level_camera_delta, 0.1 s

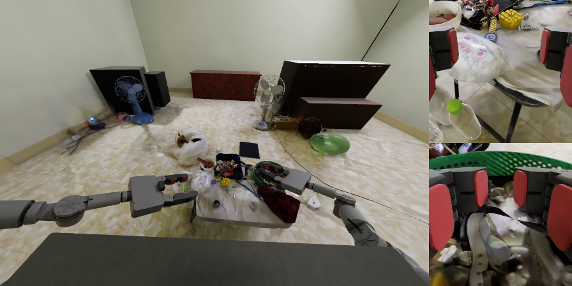R 383 735 613, -60 36 72, 77 1 64, 38. L -140 627 392, 72 50 47, 52 5 -85, 106. Base. Camera 775, 0 62 79, 100 -1 0

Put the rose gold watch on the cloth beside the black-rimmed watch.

R498500500500500500505 L500500500 B500500500
